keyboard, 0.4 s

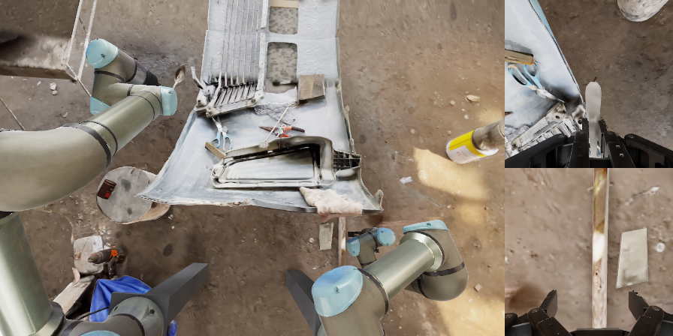R 576 1505 -48, 0 100 -1, -100 0 7, 87. L -307 916 467, 29 95 10, -86 21 47, 14. Camera 1715, 0 98 21, 100 0 0

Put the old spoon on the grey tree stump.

L> a141 f150 s69 q1 j6 x14
